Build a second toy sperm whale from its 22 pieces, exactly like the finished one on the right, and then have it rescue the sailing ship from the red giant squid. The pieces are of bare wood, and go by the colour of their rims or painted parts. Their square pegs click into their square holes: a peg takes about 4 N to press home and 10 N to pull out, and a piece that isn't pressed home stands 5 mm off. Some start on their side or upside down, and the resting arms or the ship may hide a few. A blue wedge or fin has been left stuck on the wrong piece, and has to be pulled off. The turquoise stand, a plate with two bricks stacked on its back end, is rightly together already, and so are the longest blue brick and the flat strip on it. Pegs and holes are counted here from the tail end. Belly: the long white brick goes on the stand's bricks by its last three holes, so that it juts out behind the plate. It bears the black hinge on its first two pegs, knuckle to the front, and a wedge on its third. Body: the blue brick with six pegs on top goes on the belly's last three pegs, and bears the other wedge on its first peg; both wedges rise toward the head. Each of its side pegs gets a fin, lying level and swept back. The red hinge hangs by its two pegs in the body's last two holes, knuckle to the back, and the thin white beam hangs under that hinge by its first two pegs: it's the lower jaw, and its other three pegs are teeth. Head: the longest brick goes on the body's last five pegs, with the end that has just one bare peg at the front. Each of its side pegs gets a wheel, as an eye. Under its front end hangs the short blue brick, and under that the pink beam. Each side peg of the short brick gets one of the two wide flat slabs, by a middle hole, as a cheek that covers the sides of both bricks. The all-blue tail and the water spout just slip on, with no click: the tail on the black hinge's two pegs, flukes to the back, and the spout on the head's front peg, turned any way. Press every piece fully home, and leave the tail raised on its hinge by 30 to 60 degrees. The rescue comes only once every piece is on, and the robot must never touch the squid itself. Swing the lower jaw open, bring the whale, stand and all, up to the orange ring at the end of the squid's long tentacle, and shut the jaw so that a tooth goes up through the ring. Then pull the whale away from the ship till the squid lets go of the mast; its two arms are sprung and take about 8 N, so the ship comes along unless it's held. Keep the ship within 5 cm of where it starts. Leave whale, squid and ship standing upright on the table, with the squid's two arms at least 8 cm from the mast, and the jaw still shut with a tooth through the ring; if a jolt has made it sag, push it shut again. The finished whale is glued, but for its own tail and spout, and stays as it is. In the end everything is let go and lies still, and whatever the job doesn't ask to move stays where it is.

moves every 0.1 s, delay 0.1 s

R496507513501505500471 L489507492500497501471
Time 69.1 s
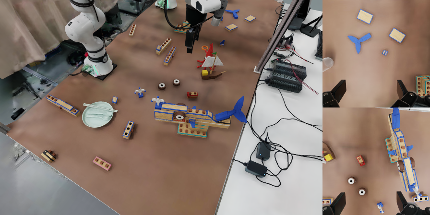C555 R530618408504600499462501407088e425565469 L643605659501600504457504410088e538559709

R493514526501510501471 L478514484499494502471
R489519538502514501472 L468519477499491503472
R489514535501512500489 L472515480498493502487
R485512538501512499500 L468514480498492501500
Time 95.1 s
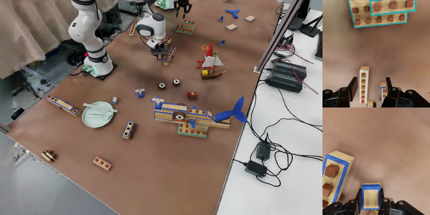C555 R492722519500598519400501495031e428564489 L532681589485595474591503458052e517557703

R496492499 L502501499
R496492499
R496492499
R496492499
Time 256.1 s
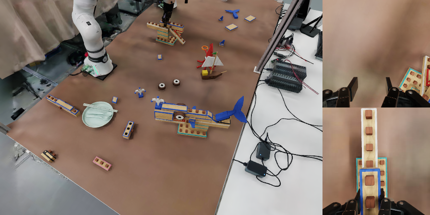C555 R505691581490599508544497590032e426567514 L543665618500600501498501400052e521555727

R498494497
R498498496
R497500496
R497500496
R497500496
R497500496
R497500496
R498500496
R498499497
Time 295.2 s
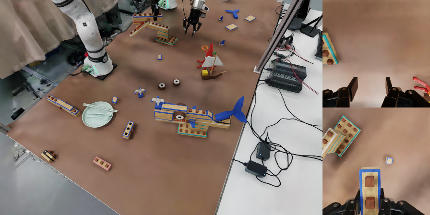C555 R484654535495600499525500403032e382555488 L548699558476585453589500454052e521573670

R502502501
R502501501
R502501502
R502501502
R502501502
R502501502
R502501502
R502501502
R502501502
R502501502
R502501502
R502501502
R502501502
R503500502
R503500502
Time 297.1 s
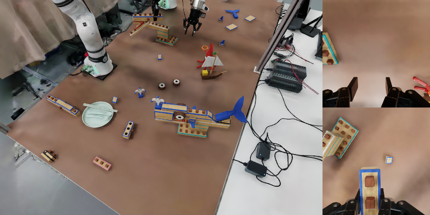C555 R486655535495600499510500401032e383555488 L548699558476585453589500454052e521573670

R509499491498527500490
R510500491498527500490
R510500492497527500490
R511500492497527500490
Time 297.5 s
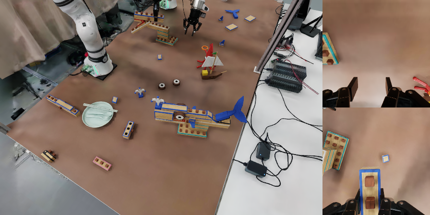C555 R488655533494600499482498402032e385554489 L548699558476585453589500454052e521573670

R512499493497527500490
R513499492497527500490
R515499492497527500490
R515499491497527500490
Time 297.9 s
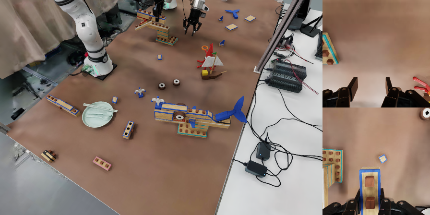C555 R491655532494600499459497409032e387554490 L548699558476585453589500454052e521573670

R517499492497527500490
R517499492496527500490
R518499492496527500490
R519499492496527500490
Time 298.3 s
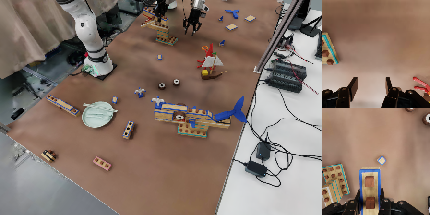C555 R496655530495600499435495424032e391554492 L548699558476585453589500454052e521573670

R520499492496527500490
R520499492496527499490
R521498492496527499490
R521498492496527499490
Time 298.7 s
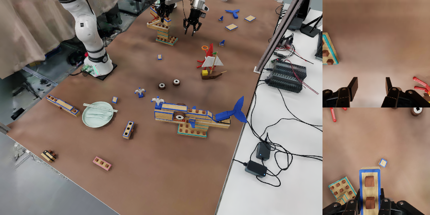C555 R503655529495600497414494448032e397555493 L548699558476585453589500454052e521573670

R522498492496527500490
R523498492497527500490
R524498492497527500490
R524498492496527500490
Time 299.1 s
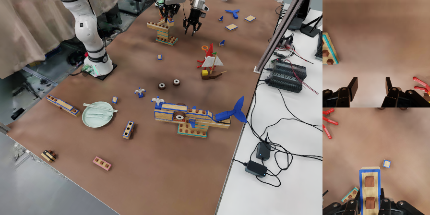C555 R509655528496600497404495471032e401555494 L548699558476585453589500454052e521573670

R524498491496527500490
R524498492496527500490
R524498492497527500490
R525497491497527500490
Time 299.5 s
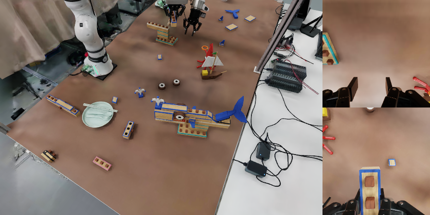C555 R517656527496600496400496503032e409557495 L548699558476585453589500454052e521573670

R526499491496527501490
R526501490496527501490
R527510490496527500490
R528518490497527500490
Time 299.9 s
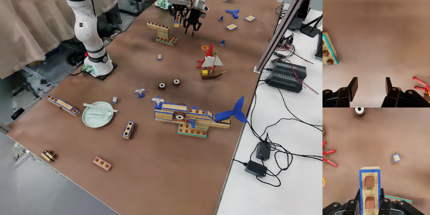C555 R524657526495600495404497527032e415559496 L548699558476585453589500454052e521573670

R521530491497520500490
R516538493498513500490
R511544495498508499490
R507533497499505499490
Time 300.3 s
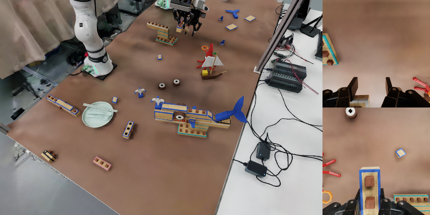C555 R529668523492600494410496543032e423562496 L549701560476586454589501455052e521573670

R504536500499503498490 L497496496
R502539502499502498490 L495493493
R501542503 L494491491
R501543506 L493489489
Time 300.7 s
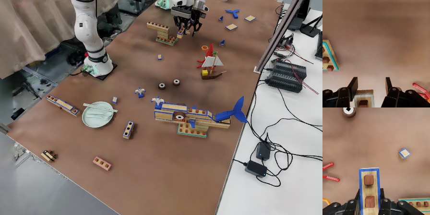C555 R530677523493600494411496545032e428564497 L549700559476585454589500455052e521573670

R499533505 L495492492
R497523501 L498499499
R497514497 L500505504
R496510496 L501506505
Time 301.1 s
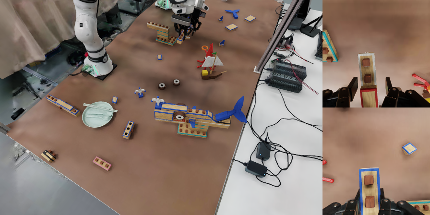C555 R531686525492600495411496545032e432566498 L547698557476584452589499454052e521572671

R496509495 L502506505
R496508495 L502506505
R496509496 L503505504
R496509496 L502504502
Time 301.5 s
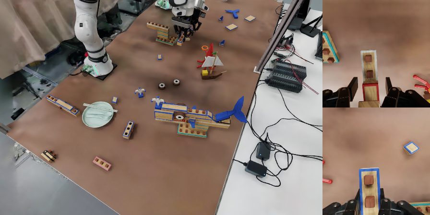C555 R531690525492600495411496545032e433567498 L547699558475585453589500454052e521572670

R496509496 L501503500
R495506496
R495503496
R496500496
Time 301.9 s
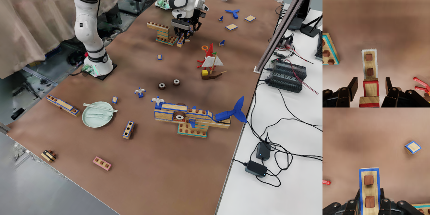C555 R531692525492600495411496545032e434568499 L548699559475585453589501454052e521573670

R496498496
R496498495 L500499498
R495498496 L500499498
R495497497 L500499498
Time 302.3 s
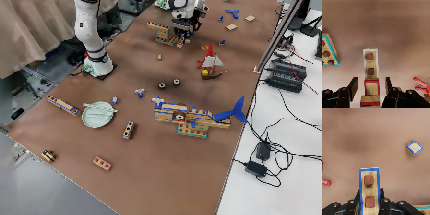C555 R531693524493600494411497545032e434568499 L548699559475585453589501454052e521573670

R495496498 L500499498
R496494498 L500499498
R497494499 L500499498
R498496499
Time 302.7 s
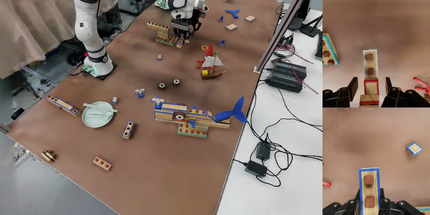C555 R530692524494600493411498545032e433567499 L548699559475585453589500454052e521573670

R499498500
hold
hold
R501502500
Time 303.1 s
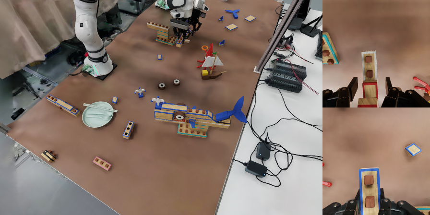C555 R530691524494600493411498545032e432567499 L548699558475585453589500454052e521573670

R501502500
R501502500
R501502500
R501502500
R501502500
R501502500
R501502501
R501502501
R501502501
R501501501
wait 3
R502500501
R502500501
R502506501498502500490
R502511501496503500490
R500515496497503500490
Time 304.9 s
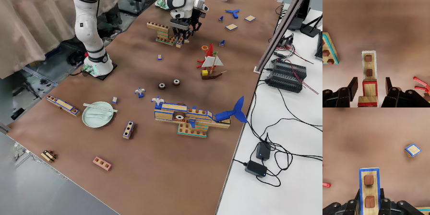C555 R529693524493599492412498547032e433567499 L548699558475585453589500454052e521573670

R498516492
R498515487
R496514483
R493515483
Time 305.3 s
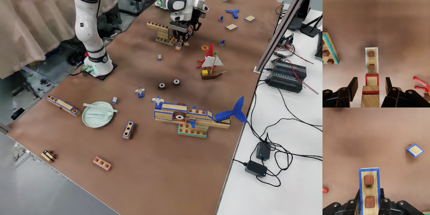C555 R529697522493599491413498548032e434568499 L548699558475585453589500454052e521573670

R490515484
R490517485
R490518485
R490520485
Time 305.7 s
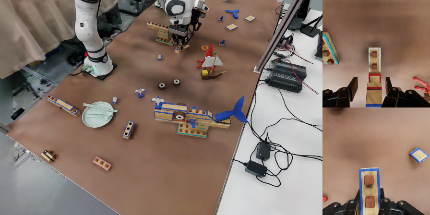C555 R527702518493599490413499550032e435569499 L548699558475585453589500454052e521573670

R491519486
R493516489
R494514490
R495512492
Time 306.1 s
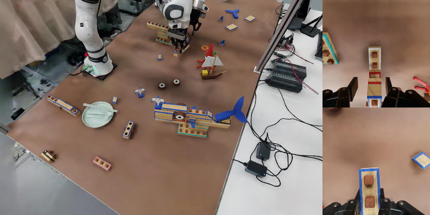C555 R526706515493599490413499550032e436569499 L548699558475585453589500454052e521573670

R495511492
R495511492
R496508492
R496508492499497500490
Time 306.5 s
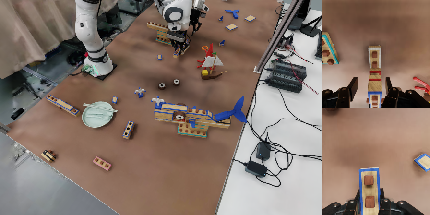C555 R525708515493599490413499550032e437570499 L548699558475585453589500454052e521573670

R496509492
R496507493
R496506495
R496504496
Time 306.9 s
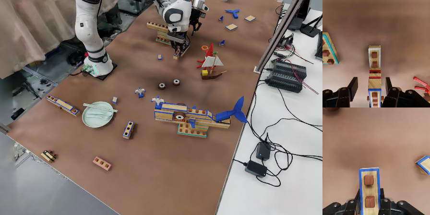C555 R525710514493599489413499549032e438570499 L548699558475585453589500454052e521573670

R496503496
R496502496
R496502496
R496501496
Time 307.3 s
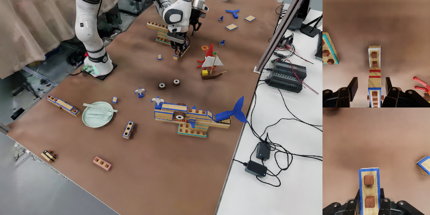C555 R525711513493599489412499548032e438571499 L548699558475585453589500454052e521573670

R497500497
R498499498
R499498498
R499497499
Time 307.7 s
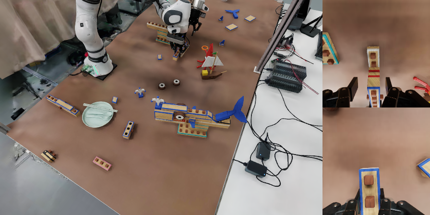C555 R524711513493599489412499547032e438571499 L548699558475585453589500454052e521573670

R499497500
R499497501
R499497501
R499497501
R499497501
R499497501
R499498501
hold
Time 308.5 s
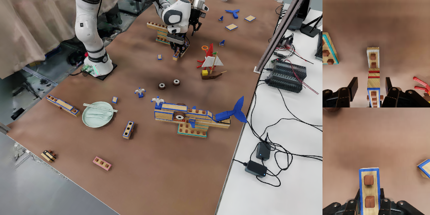C555 R524711512494599489412499547032e437570499 L548699558476585453589500454052e521573670

hold
hold
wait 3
R501500501496500501490
R501499502492500501490
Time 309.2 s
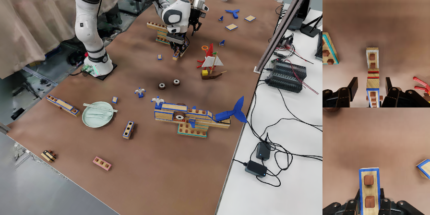C555 R524711512494599489412500547032e437570499 L548699558476585453589500454052e521573670

R500499503492501501490
R501499505495501501490
R503499504497501501520
R504499500497501501520
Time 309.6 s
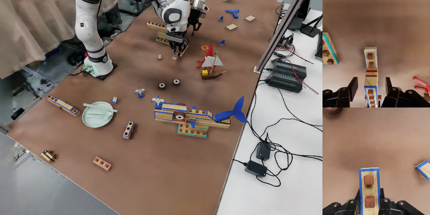C555 R523711513494599484411502546035e437570500 L548699558476585453589500454052e521573670

R505499499497501501520
R504500499497502501514
R504501500
R503503500
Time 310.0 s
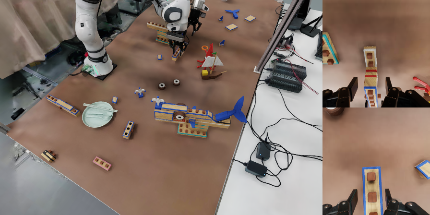C555 R524709513493598483412502547052e437570500 L548699558476585453589500454052e521573670

R502505500
R502506500
R502506499
R502505500
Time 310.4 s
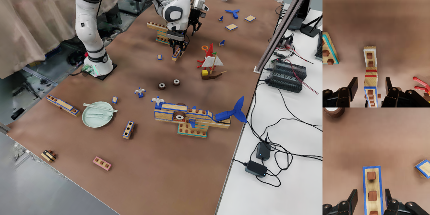C555 R524710513493598482412502548052e437570501 L548699558476585453589500454052e521573670

R502503500
R502487503501499499500
R503470505
R502459506
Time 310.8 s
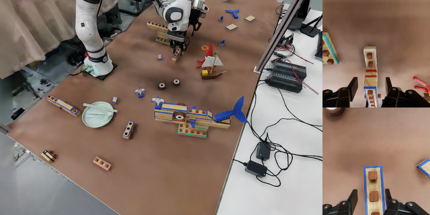C555 R526708514493598482412503548052e437571501 L548699558476585453589500454052e521573670

R506461519505499499500
R509469531508498498500
R511479540510498497500
R512489546511497498500 L498508498
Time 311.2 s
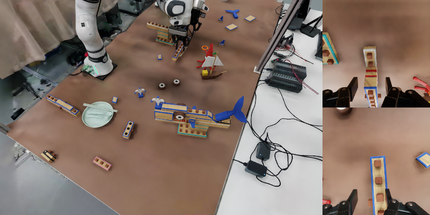C555 R530700521496599485412504547052e436570502 L548699558476585453589500454052e521573670

R514494549512497498500 L497516496
R518498549513497497500 L495523494500499500500
R519512544512497497500 L493531490
R518524539511497498500 L493535487499499499500
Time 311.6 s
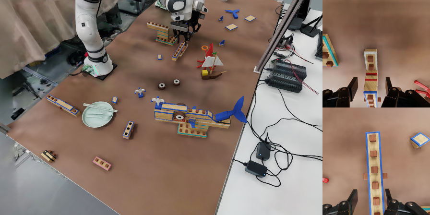C555 R534700533499600493411502546052e438572504 L546705558476585454590502456052e520576667

R513523527508498499500 L495527488
R509527518507498499500 L496525486
R506526512505499500500 L496522485
R503521509505499500500 L497516486
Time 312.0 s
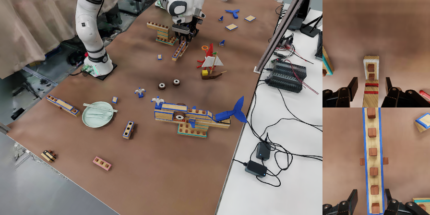C555 R536708537500600496411502545052e442575505 L544713556477586454591501458052e520580662

R502518508505499500500 L497516486
R502515507505499499500 L497514487
R502513507504499499500 L498513488
R502511506504499499500 L498511489
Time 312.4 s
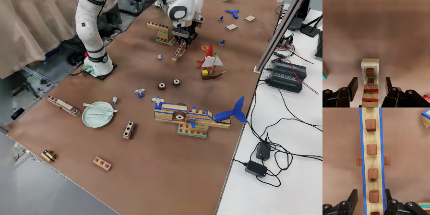C555 R536714537499600496411501545052e445578506 L543718553477586454591501458052e520584659

R501508506504499499500 L499508490
R502506505504499499500 L500506491
R502505505504499499500 L500506491
R502505505504499500500 L499506491
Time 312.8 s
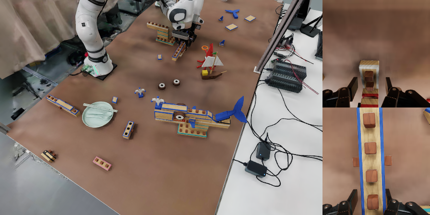C555 R536717537500600497411501545052e446580507 L542720551477586454591501458052e520586656

R502505505504499500500 L499506492
R502504505504499499500 L499505493
R502502505504499499500 L500503494
R502500505504499499500 L501501495
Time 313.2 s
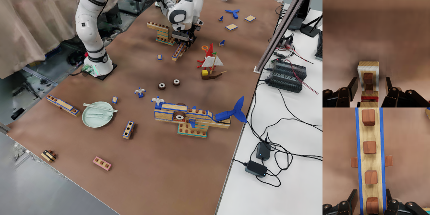C555 R536719538499600497411501545052e447580507 L542722550477586454591501458052e520588655

R501499504504499499500 L501499496
R502498504504499499500 L501499496
R501498504504499499500 L501499497
R500498503 L502500498
